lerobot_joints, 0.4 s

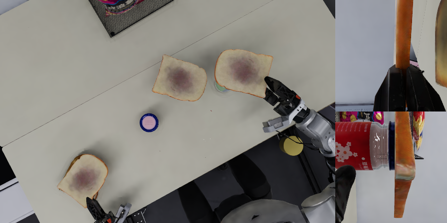R joints -1 -48 -13 -29 -32 -7 21, 328 -180 239, 91 41 -1, 1 0 100, 83. L joints 12 32 43 16 59 -40 7, 249 396 99, 99 15 -5, -5 -1 -100, 4. Camera 339 91 986, 5 -2 -100, -45 -90 0
{"right_j1.pos": -1.4, "right_j2.pos": -48.3, "right_j3.pos": -13.2, "right_j4.pos": -29.5, "right_j5.pos": -31.8, "right_j6.pos": -7.3, "right_j7.pos": 21.2, "right_grip.pos": 99, "left_j1.pos": 12.0, "left_j2.pos": 32.5, "left_j3.pos": 43.1, "left_j4.pos": 16.3, "left_j5.pos": 58.9, "left_j6.pos": -39.9, "left_j7.pos": 7.2, "left_grip.pos": 4}

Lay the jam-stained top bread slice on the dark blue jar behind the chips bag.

{"right_j1.pos": -1.4, "right_j2.pos": -48.3, "right_j3.pos": -13.2, "right_j4.pos": -29.5, "right_j5.pos": -31.8, "right_j6.pos": -7.3, "right_j7.pos": 21.2, "right_grip.pos": 100, "left_j1.pos": 12.3, "left_j2.pos": 23.0, "left_j3.pos": 39.5, "left_j4.pos": -0.8, "left_j5.pos": 60.4, "left_j6.pos": -33.4, "left_j7.pos": -0.4, "left_grip.pos": 0}
